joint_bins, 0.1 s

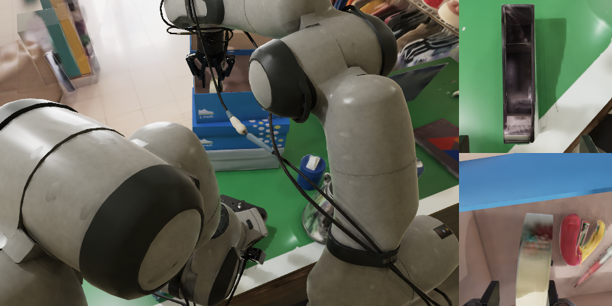R joints 4 33 -3 -81 5 107 26, 680 -200 324, -12 5 -99, -45 -89 1, 43. L joints -44 16 -14 -163 -16 196 4, 244 -105 130, 17 -25 -95, -72 -69 5, 89. Camera -97 58 1003, 58 -24 -78, -38 -93 0

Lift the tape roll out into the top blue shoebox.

128 128 128 128 128 128 128 121 128 128 128 128 128 128 128 255
